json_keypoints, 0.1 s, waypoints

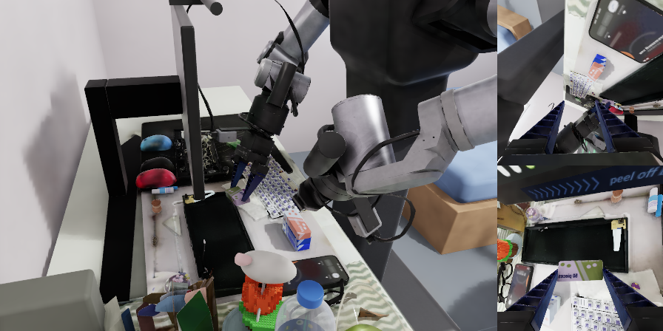R 341 26 72, 49 30 -82, 12 -95 -27, 83. L 215 181 151, -14 -63 -76, 91 23 -36, 62. Camera 500 722 574, -22 -83 -51, -97 25 1
{"right": {"points": [281.2, -9.2, 170.1, 334.3, 75.5, 86.1, 346.9, -22.7, 58.1]}, "left": {"points": [232.3, 256.7, 242.9, 252.4, 190.5, 136.4, 177.7, 171.9, 165.9]}}

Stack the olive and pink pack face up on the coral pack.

{"right": {"points": [275.7, -29.6, 197.2, 322.4, 52.3, 116.7, 326.8, -2.8, 87.5]}, "left": {"points": [255.6, 232.0, 254.7, 274.3, 164.2, 149.0, 200.1, 145.2, 180.5]}}
